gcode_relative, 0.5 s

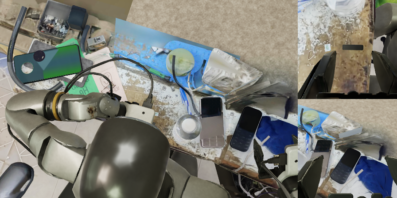R 165 -270 168, 74 34 -57, 41 -91 -2, 82. L 131 18 32, 1 -63 -77, -100 -3 1, 44. Camera 27 -23 983, 18 5 -98, 30 -96 0

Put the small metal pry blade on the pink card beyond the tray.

T2 G91 G1 X-1.4 Y-10.2 Z-13.6 A-0.6 B1.0 C-0.5 S44.6
